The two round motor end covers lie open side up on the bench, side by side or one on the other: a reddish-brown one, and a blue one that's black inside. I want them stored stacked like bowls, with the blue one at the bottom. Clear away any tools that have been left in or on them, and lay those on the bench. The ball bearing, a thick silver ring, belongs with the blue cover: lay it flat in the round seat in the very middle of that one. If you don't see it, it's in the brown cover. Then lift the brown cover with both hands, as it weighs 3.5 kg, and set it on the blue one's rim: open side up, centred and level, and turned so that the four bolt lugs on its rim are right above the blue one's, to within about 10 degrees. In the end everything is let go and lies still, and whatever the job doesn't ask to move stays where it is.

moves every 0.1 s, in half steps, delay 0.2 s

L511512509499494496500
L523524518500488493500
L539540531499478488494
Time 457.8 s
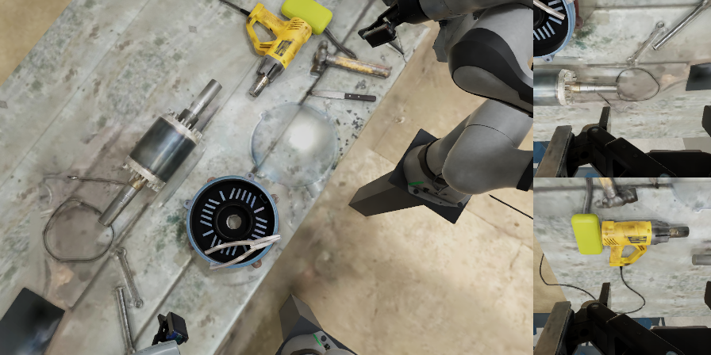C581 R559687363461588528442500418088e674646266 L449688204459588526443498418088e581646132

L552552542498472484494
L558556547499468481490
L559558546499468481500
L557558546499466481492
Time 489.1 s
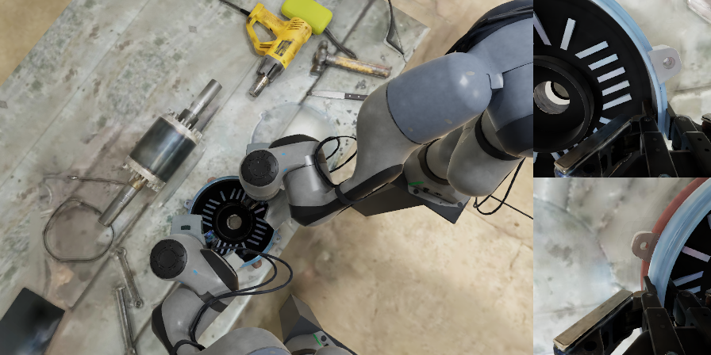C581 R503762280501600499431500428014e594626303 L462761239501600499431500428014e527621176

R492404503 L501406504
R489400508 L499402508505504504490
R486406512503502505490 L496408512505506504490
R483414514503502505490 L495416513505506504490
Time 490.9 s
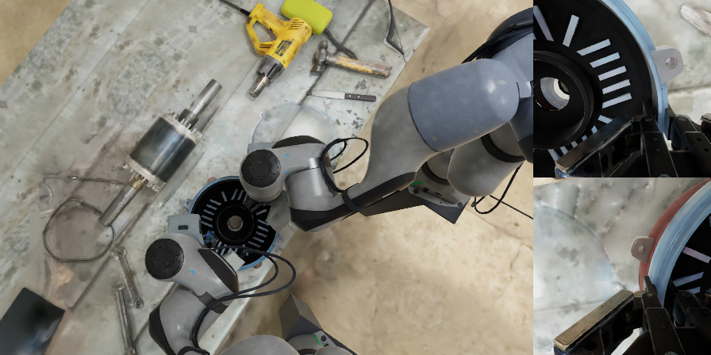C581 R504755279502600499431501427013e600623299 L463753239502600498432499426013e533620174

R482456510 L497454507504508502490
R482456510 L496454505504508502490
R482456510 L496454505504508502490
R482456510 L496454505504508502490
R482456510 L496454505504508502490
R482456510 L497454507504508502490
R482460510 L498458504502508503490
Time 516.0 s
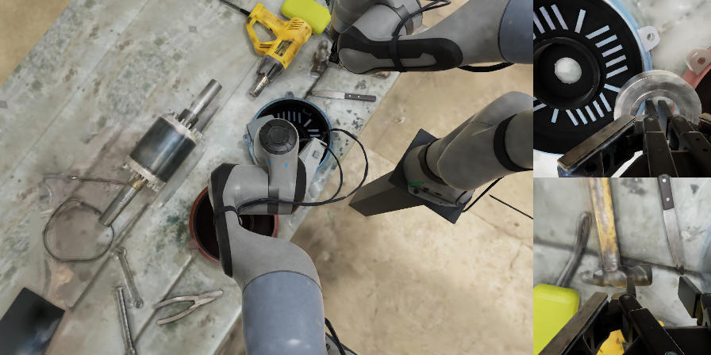C581 R553748372500600500464500407047e624620300 L509754296498600501462500408009e515627194

L545532603498496497540
L533534582498494497540
L526542572498494497540
L518546563498494497540
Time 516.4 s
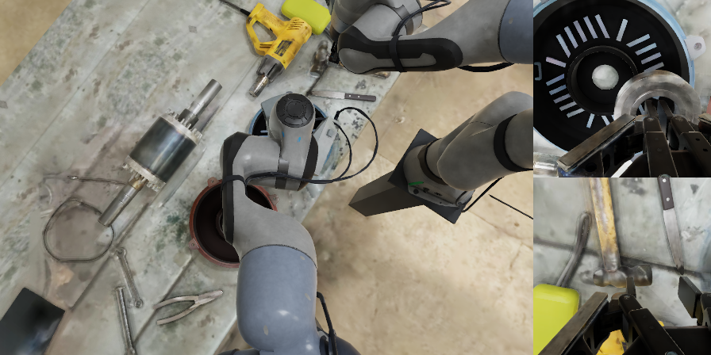C581 R553748372500600500464500407047e624620300 L517753308499600501461500408009e511631201

L514548558499494498540
L514548554497496500540
L508544543497496500540
L504548534497496500540
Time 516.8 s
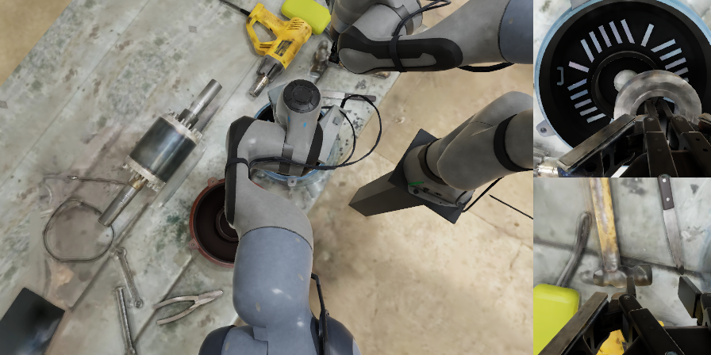C581 R553747372500600500464500407047e624620300 L521754314500600501462501408009e509635207

L498550528498494501540
L496552525498494501540
L497554524498494501540
L500554524498496501540
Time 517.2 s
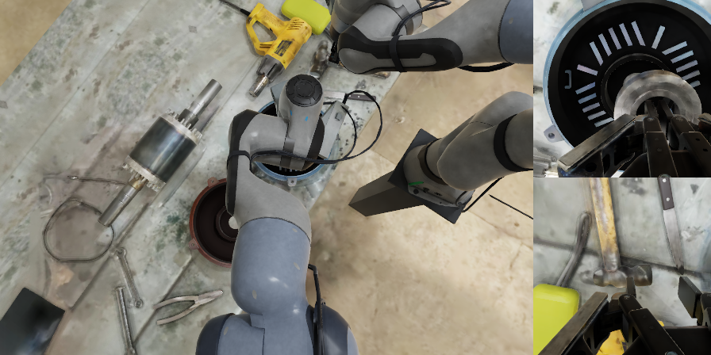C581 R553747372500600500464500407047e624620300 L523757317500600500461501408009e508638210

L500554524500496500540
L500550524500496500540
L500544524500494500540
L497540524501494502540e495528531
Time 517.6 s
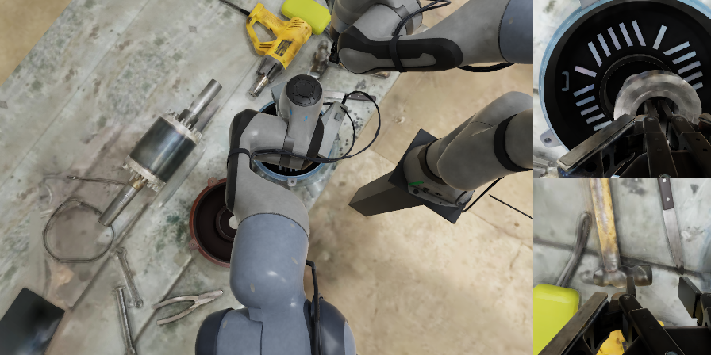C581 R553747372500600500464500407047e624620300 L523759317500600499461500408009e508639212

L497538524501494502540
L499536523501496502540
L501534522503496500540
L501534519502496499540
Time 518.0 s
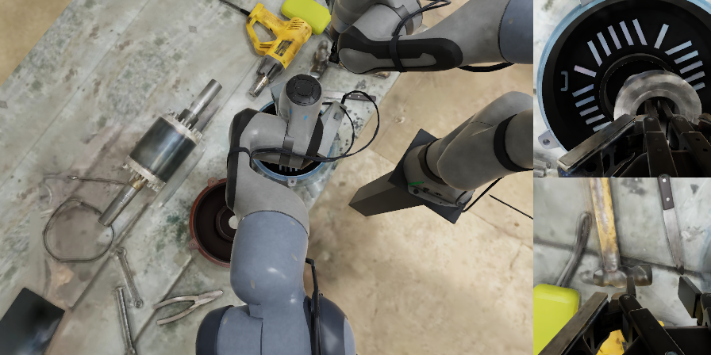C581 R553748372500600500464500407047e624620300 L522760317500600499462499408009e508640213

L499534520502494499540
L498534518502494499540
L500534517502494499540
L500534517502494499540
L500534517500496500540
L500534517500496500540
L500534517500496500540
L500534517500496500540
L500534517500496500540
L500532517502496499540
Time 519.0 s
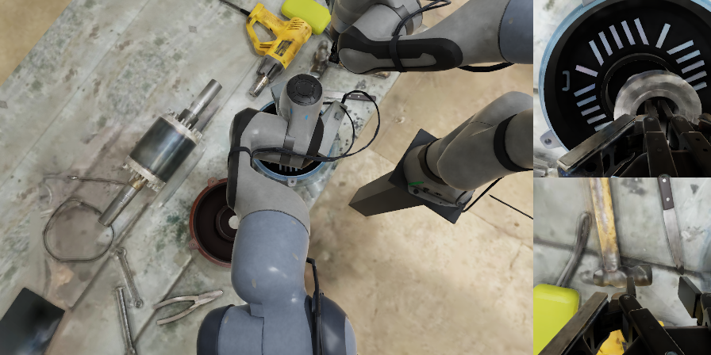C581 R553748372500600500464500407047e624620300 L522760318500600499462499408009e508640213

L503528515502496499540
L502520510502498499540
L499510506500498500540
L498502504500500500540
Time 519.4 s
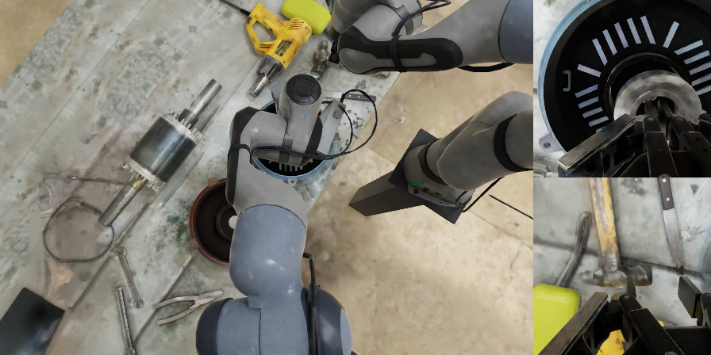C581 R553748372500600500464500407047e624620300 L523764319500600500463500407009e507642215

L497500502501500502540
L498500501501500502540
L499500498501500502540
L499502498500500500540
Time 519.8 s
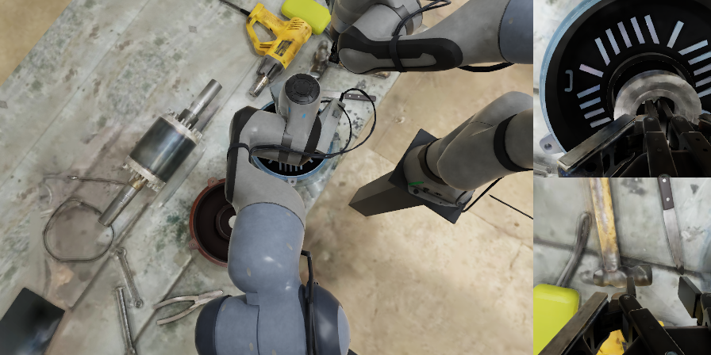C581 R553748372500600500464500407047e624620300 L523764320501600500463500407009e507643216

L497516500500500500540
L497532500500500500540
L497548500501500502540
L498554501500500500540
L503546500500500500540
L503538500500500500540
L501528502501498502540
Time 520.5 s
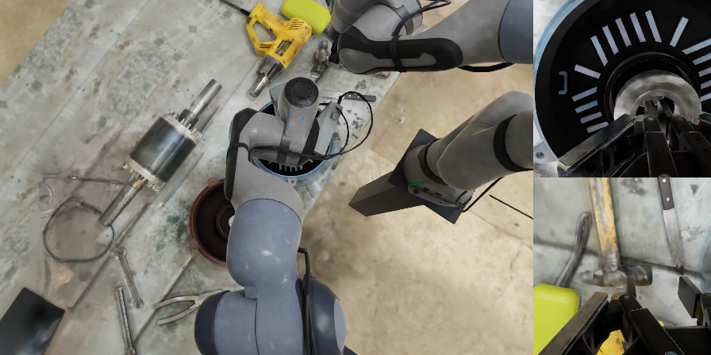C581 R553748372500600500464500407047e624620300 L522770320500600500463500407009e506645218

L500518503501498502540
L500516503501500502540
L500516503503500500540
L500518503503500500540
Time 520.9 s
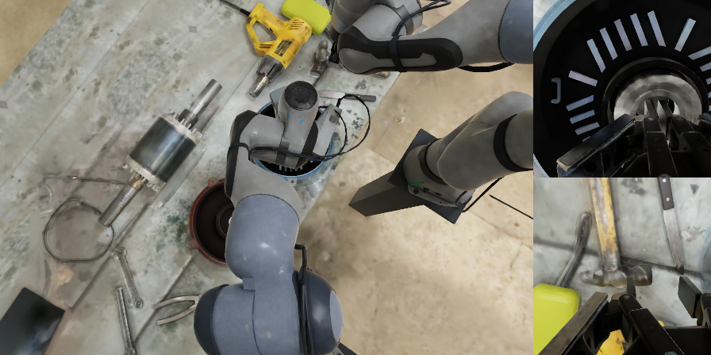C581 R553748372500600500464500407047e624620300 L522774320500600499464499407009e505647220

L498520501500500500540
L499524498500500500540
L500522500500500500540
L501516502500500500540
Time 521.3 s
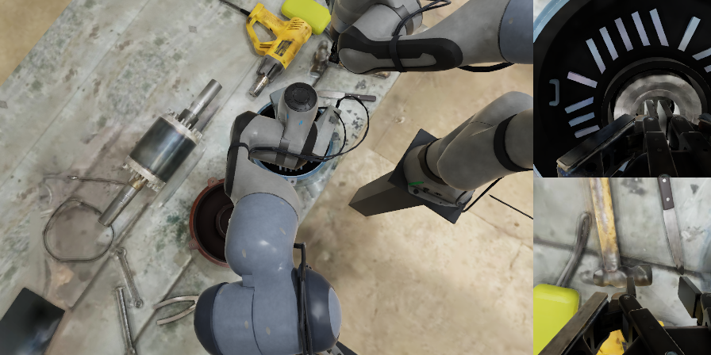C581 R553748372500600500464500407047e624620300 L522776320500600499463499407009e505648221

L501508502503498500540
L500504503503498500540
L500504500501500502540
L499504498501500502540
